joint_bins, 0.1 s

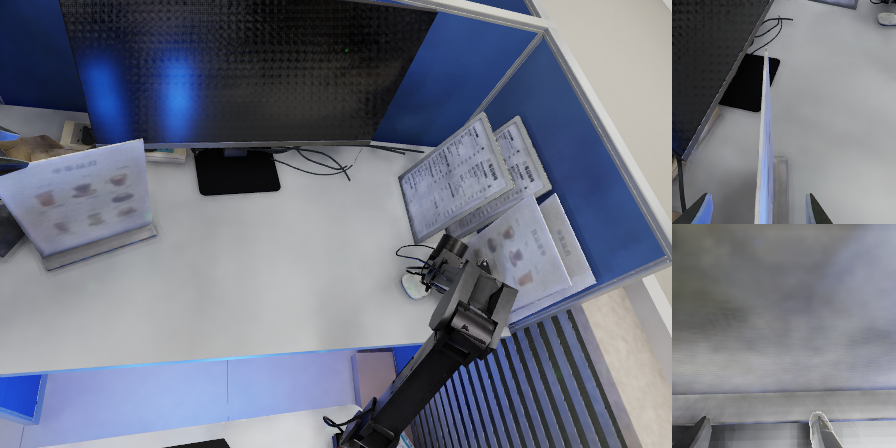R joints -36 119 64 0 37 44, 304 -657 16, -2 -77 -64, -100 3 -1, 49. L joints 8 107 124 -80 57 62, 416 216 346, 33 -79 -51, -93 -38 -2, 45. Camera 10 -7 878, 46 -33 -82, -15 -94 30

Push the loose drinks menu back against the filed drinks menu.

126 130 131 130 127 125 146 128 128 128 128 128 128 133
